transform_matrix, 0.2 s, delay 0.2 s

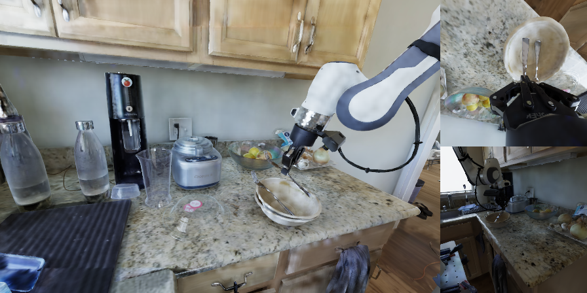R 509 240 140, 22 10 -97, -41 91 0, 6. Camera 89 679 398, 87 -39 -31, -39 -92 5
matrix: -0.883 -0.412 0.224 0.509 -0.399 0.911 0.103 0.240 -0.247 0.001 -0.969 0.140; gripper: 0.006

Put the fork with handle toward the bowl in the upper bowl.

matrix: -0.872 -0.426 0.240 0.513 -0.410 0.905 0.115 0.259 -0.266 0.002 -0.964 0.112; gripper: 0.000
